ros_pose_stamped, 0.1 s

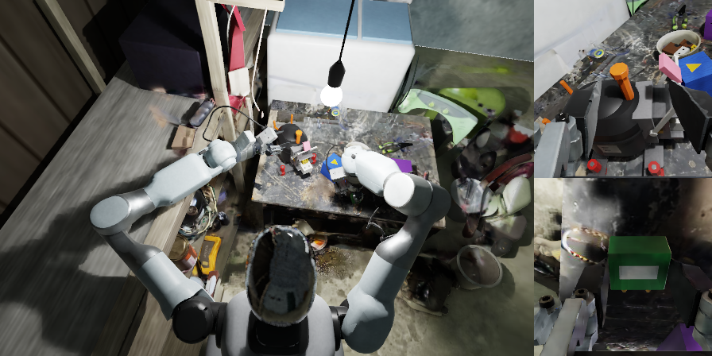R 519 -329 32, 3 -23 -97, 99 14 -1, 40. L 635 -16 283, 59 -69 -41, -80 -52 -28, 50. Camera -97 19 1188, 52 2 -85, 3 -100 -1
right_pose: {position: {x: 0.5192, y: -0.3289, z: 0.0324}, orientation: {x: 0.652, y: 0.749, z: -0.080, w: 0.088}}
right_gripper: {position: 0.0397}
left_pose: {position: {x: 0.6346, y: -0.0164, z: 0.2832}, orientation: {x: 0.698, y: -0.465, z: 0.524, w: 0.148}}
left_gripper: {position: 0.0502}

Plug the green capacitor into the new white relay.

right_pose: {position: {x: 0.5197, y: -0.2915, z: 0.0552}, orientation: {x: 0.686, y: 0.725, z: 0.007, w: 0.058}}
right_gripper: {position: 0.0267}
left_pose: {position: {x: 0.6346, y: -0.0164, z: 0.2833}, orientation: {x: 0.698, y: -0.465, z: 0.524, w: 0.148}}
